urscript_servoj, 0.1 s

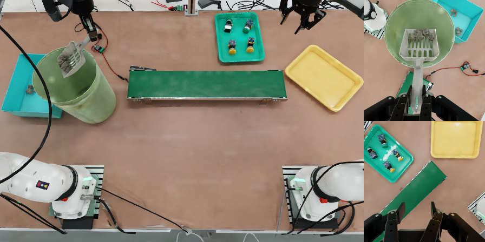R joints 12 -6 9 -103 1 97 67, 493 -327 433, 0 0 -100, -71 -70 0, 55. L joints -16 -5 -5 -103 3 92 -139, 475 356 420, -9 13 -99, 88 47 -2, 22. Camera -47 29 1034, 32 2 -95, 0 -100 -2
servoj([0.2011, -0.1074, 0.1656, -1.7999, 0.0199, 1.7008, 1.1611]) # right
rq_move(96) # right
servoj([-0.2863, -0.0837, -0.0806, -1.8037, 0.0581, 1.6091, -2.4260]) # left
rq_move(190) # left

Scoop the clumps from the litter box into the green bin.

rq_move(97) # right
servoj([-0.2449, -0.4173, 0.0617, -2.1390, -0.1900, 1.8703, -2.2019]) # left
rq_move(254) # left
